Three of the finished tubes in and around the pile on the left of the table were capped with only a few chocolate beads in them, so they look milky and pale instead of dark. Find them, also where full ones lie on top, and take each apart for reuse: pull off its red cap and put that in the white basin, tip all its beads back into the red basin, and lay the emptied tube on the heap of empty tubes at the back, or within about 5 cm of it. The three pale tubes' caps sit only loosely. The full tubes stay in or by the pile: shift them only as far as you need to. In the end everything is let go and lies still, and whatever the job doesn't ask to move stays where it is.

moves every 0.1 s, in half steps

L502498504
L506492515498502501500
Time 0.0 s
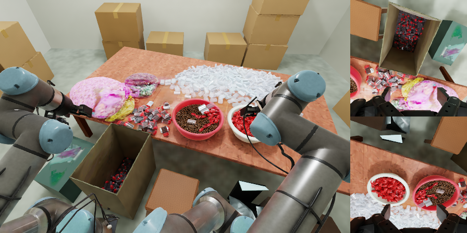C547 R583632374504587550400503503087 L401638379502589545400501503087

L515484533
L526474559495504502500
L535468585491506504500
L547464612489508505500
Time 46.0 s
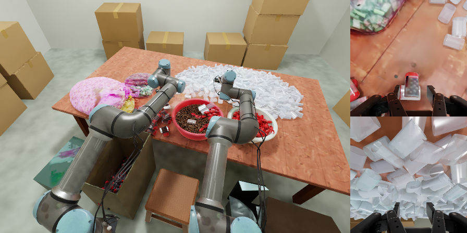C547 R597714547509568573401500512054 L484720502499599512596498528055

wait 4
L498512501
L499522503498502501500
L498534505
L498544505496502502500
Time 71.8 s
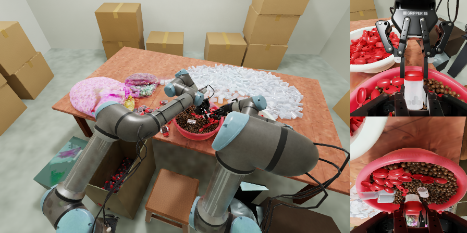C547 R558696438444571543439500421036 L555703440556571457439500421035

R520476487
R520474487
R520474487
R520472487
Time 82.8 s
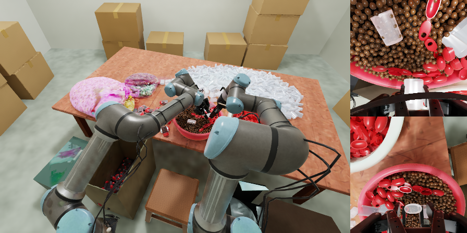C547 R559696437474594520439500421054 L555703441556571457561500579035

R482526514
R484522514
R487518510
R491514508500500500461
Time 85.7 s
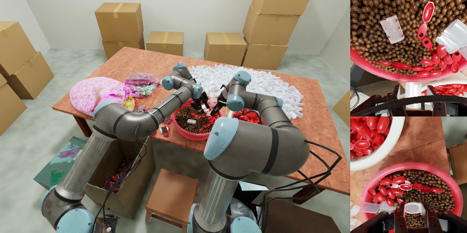C547 R559692438474594520439499421035 L551694444556571457561501579055

R499488498 L498486501
R500492500 L498490501
R500494500 L498492501
R500496500 L498496501
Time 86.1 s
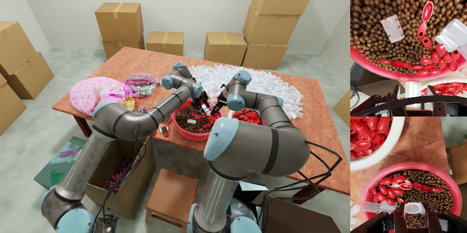C547 R559691437474594520439500421035 L551692444556571457561500579055

hold
hold
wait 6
L496502500504504498500
L491506500508508499500
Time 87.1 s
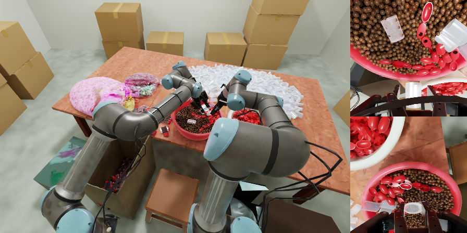C547 R559691437474594520439500421035 L550693444556571457561500579055

L485510500514514498500
L477510502523520497500
L470514500529526496500
L461516500535534495500
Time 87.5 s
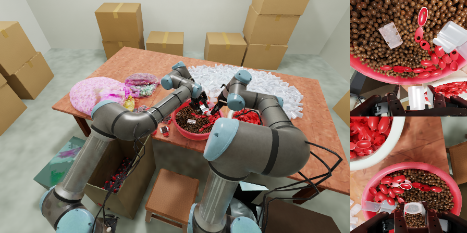C547 R559691437474594520439500421035 L548694444554574459567493574055

L454520500539540494500
L447522499543546494500
L441524500546552495500
L432524499550556495500
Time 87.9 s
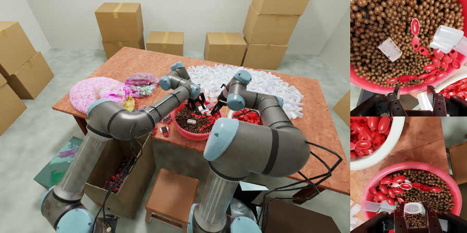C547 R559691437474594520439500421035 L542697444548579463579479558055

L426526500551562497500
L420526498553566496500
L414526499554570498500
L410526498554574498500
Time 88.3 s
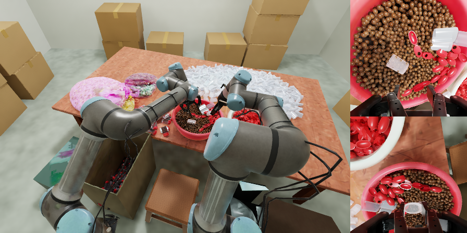C547 R559691437474594520439500421035 L532701444540586469590468529055

L405526498553578501500
L402524495552580503500
L399524494551582506500
L397522495547584508500
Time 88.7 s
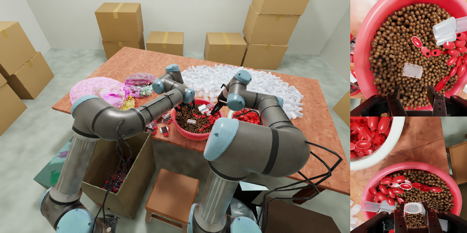C547 R559691437474594520439500421035 L521704443530593477594467491055

L396520493545584508500
L396518493542586510500
L396516491538584512500
L398514492535582515500
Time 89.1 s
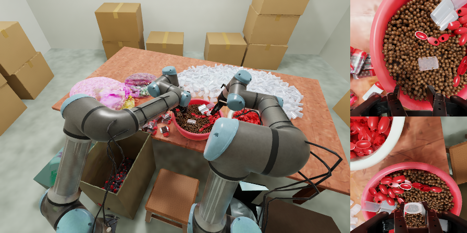C547 R559691437474594520439500421035 L508706442520597485585476453055

L400512492533580516500
L405510492529576516500
L408508490527572517500
L415506490522568516500
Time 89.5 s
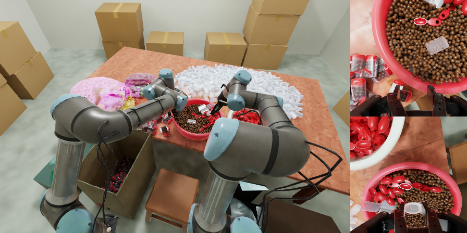C547 R559691437474594520439500421035 L497708441510599493567488426055

L422504491520562515500
L431504491515556515500
L438502492513548514500
L447502493512540512500
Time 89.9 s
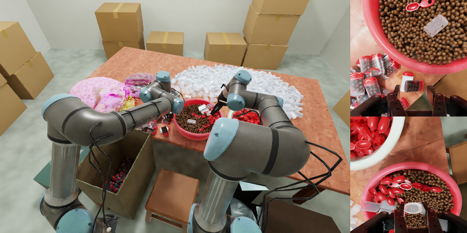C547 R559691437474594520439500421035 L488709440503600499547498412055

L458500494508532509500
L470500496505522507500
L481498497504514505500
L488498499502508504500
